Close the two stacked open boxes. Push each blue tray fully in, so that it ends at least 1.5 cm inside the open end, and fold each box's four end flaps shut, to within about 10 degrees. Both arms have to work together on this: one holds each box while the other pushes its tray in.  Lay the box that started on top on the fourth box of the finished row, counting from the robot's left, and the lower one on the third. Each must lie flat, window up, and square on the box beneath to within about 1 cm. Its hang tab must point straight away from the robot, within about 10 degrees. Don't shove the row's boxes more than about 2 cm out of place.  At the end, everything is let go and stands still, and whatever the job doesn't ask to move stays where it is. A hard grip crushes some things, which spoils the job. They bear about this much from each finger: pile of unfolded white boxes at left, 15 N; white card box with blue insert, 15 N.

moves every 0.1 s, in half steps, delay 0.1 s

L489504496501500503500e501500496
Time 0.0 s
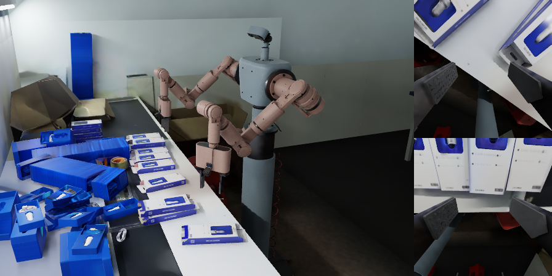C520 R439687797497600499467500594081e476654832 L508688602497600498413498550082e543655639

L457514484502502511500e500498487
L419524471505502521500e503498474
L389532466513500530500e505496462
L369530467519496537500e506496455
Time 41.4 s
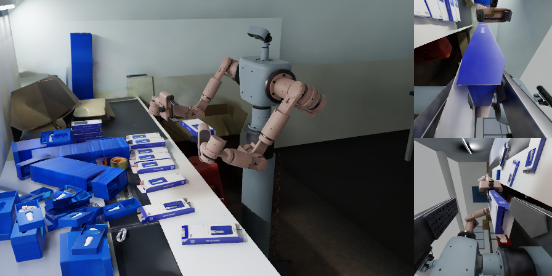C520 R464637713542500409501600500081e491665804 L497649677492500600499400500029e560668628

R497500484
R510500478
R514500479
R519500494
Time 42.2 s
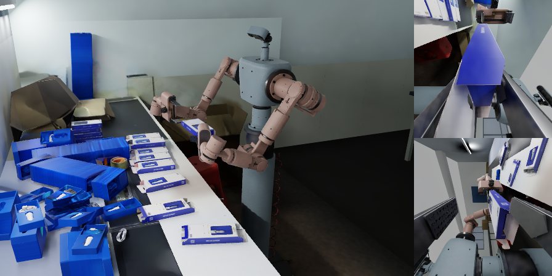C520 R468637709541500409500600501081e494666802 L497649677492500600499400500029e560668628

R523502485
R522500480
R516500486
R506500494
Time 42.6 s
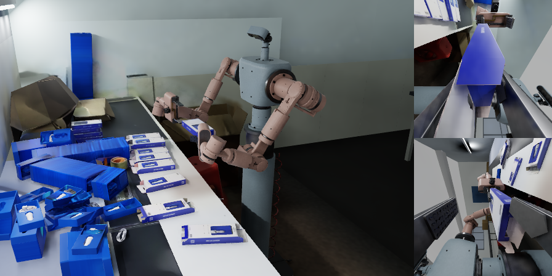C520 R472637707541500409500600500081e497668801 L497649677492500600499400500029e560668628

hold
R507500511
R513500522
R516500525
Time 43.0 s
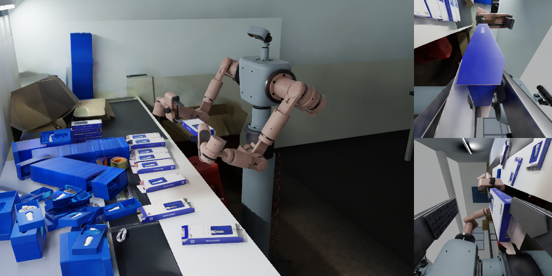C520 R473637708541500409500600500081e498669801 L497648676492500600499400500029e560668628

R515500524
R515500524
R514500526
R514502526
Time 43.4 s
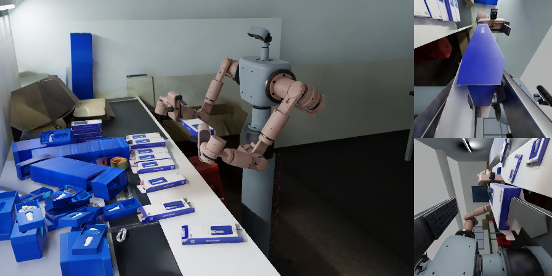C520 R476637713541500409500600500081e500671804 L497648677492500600499400500029e560668628

R514502526
R509502516
R512500513
R521500514
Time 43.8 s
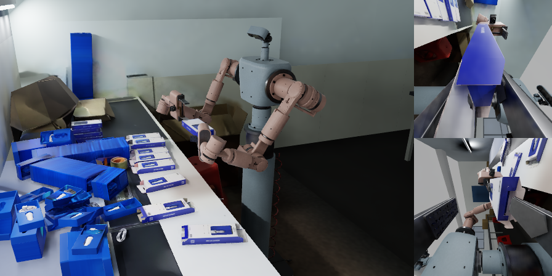C520 R478637717541500409500600500081e502673806 L497648677492500600499400500029e560668628

R524502517
R524502517
R524500517
R524500517
